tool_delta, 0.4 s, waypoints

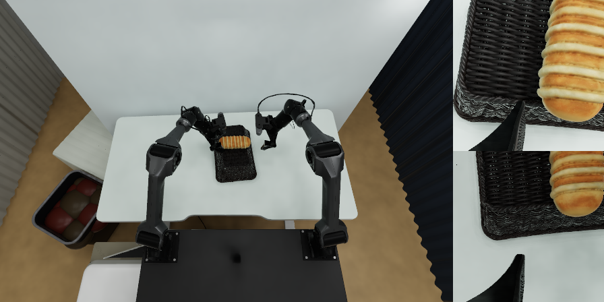R 150 971 589, -39 92 -3, -1 3 100, 99. L -44 1000 590, 50 86 -4, 20 -16 -97, 99. Camera 1144, -1 88 47, 100 1 0

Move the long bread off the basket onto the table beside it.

R542503517498498500501 L458509489492510444501
